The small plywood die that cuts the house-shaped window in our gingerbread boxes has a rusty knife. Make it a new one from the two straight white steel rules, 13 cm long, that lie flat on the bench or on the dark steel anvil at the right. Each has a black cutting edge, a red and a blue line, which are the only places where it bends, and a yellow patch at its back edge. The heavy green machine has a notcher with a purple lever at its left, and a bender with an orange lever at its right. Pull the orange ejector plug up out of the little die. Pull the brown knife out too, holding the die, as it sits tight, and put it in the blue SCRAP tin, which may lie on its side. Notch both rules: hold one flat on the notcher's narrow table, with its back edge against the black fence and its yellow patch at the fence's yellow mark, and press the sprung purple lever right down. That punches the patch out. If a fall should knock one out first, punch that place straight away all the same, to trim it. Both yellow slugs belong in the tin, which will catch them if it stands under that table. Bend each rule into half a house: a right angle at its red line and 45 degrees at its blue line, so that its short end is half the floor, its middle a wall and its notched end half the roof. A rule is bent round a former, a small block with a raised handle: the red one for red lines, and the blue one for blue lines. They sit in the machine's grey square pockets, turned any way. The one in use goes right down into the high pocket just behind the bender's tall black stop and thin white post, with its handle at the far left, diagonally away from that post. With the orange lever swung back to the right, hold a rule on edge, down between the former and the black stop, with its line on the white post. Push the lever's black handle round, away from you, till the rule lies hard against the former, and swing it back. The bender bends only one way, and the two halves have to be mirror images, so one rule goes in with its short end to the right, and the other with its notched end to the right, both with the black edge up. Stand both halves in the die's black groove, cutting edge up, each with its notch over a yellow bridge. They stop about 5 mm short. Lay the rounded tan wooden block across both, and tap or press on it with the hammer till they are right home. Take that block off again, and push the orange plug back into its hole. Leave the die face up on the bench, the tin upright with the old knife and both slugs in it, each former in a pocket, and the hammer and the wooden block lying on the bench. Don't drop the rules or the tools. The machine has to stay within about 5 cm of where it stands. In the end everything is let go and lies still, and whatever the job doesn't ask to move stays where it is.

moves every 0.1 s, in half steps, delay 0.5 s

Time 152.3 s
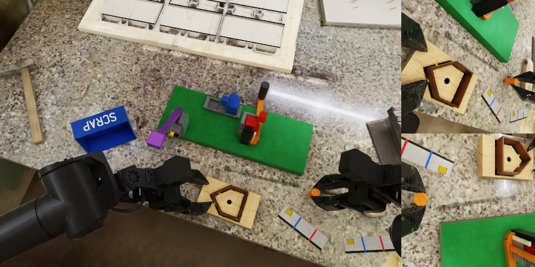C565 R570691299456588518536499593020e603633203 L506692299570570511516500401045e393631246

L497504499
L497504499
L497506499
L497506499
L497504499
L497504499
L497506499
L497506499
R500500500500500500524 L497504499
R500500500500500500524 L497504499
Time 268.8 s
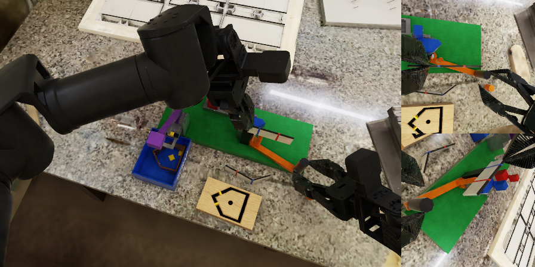C565 R559677312464567565587500549037e607630194 L528659330541590486467500405004e433599295

R497504497
R497504497
R497504497
R497504497
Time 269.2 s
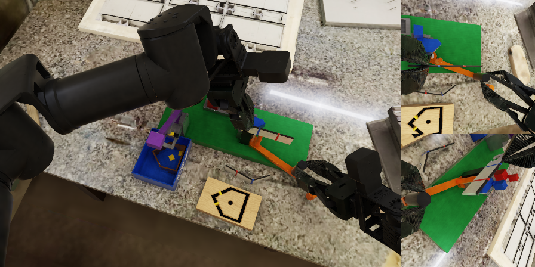C565 R559677313464566565587500549022e607630194 L528659330541590486467500405004e433599295

R497504497
R497502497
R497502497
R497502499
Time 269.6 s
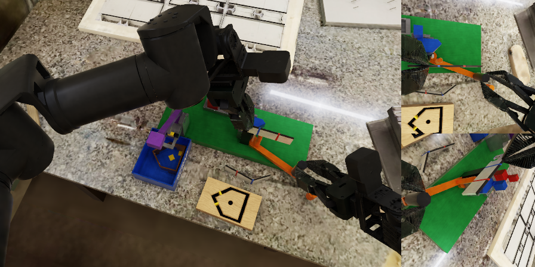C565 R559677313463567565587500549022e607630194 L528659330541590486467500405004e434600295

R497502499
R497502497
R497502497
R497502497
R497502497
R497502497 L529508505
R497502497 L559516512
R497502497 L567522512
R497502497 L555524514
L529534512
L509542508
L497532503
L498512501
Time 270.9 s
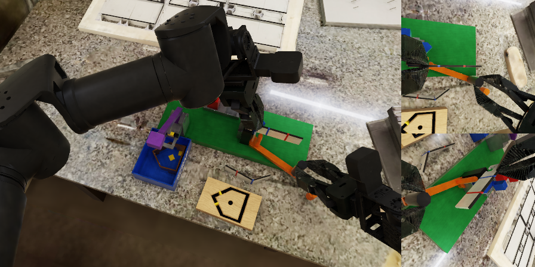C565 R559677313463567565587500549022e608630194 L535661331541590486467500406004e440600295

hold
hold
hold
L496500501
